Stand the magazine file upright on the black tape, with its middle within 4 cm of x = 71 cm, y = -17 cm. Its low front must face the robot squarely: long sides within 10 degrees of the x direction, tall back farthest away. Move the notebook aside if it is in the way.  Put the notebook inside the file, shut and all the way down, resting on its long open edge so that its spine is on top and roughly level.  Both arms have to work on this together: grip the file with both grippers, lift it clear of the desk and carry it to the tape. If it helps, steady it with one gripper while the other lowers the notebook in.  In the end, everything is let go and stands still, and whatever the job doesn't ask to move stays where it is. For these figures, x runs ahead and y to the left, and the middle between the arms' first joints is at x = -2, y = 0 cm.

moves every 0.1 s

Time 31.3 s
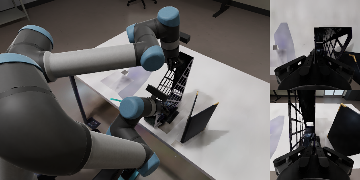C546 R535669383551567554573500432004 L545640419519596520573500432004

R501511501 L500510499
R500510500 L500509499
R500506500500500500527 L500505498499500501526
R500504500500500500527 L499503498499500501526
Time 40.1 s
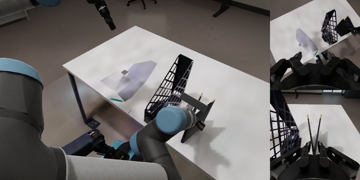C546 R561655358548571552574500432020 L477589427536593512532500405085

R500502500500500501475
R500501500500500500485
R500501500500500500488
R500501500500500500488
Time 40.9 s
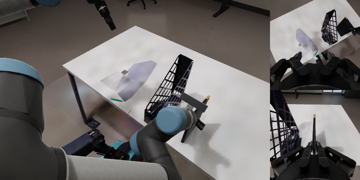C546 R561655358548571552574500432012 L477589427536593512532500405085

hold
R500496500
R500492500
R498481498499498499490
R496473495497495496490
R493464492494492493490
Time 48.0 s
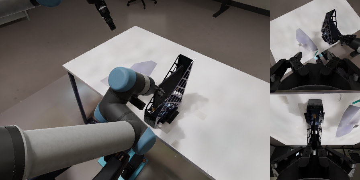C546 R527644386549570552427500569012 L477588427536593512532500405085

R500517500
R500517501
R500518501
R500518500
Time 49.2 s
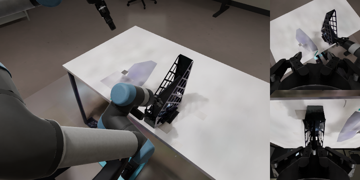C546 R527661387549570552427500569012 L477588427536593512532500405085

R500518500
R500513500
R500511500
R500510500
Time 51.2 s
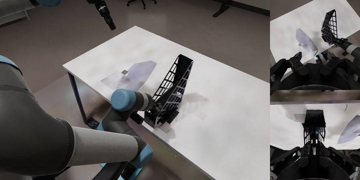C546 R526666385548571552427499569027 L477588427536593512532500405085

R484478483
R481472479500500500540
R480471478499500500540
R477468476499500500540
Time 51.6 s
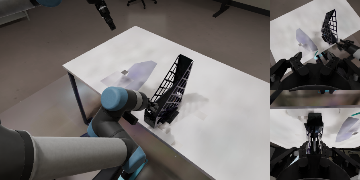C546 R519656378548571551427500569048 L477588427536593512532500405085

R476467475500500500540
R480472478500500500531
R484479483500500500519
R492490491500500500506
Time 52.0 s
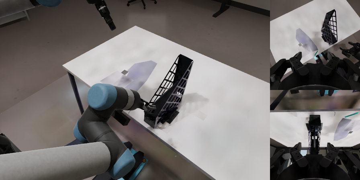C546 R513646371549571551427500569085 L477588427536593512532500405085

R496497496
hold
R499502499
R499502499
R499502499
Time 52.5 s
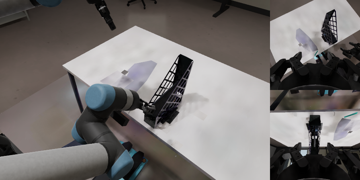C546 R512645371549570552428500569085 L477588427536593512532500405085

hold
hold
hold
hold
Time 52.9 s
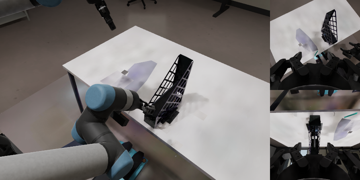C546 R512646370549571552428500569085 L477588427536593512532500405085

hold
hold
hold
hold
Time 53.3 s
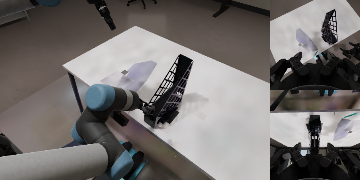C546 R512646370549571552428500569085 L477588427536593512532500405085

hold
hold
hold
hold
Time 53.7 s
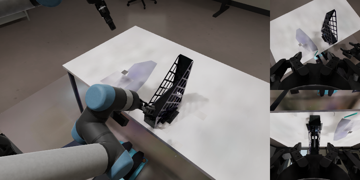C546 R512646370549571552428500569085 L477588427536593512532500405085

done
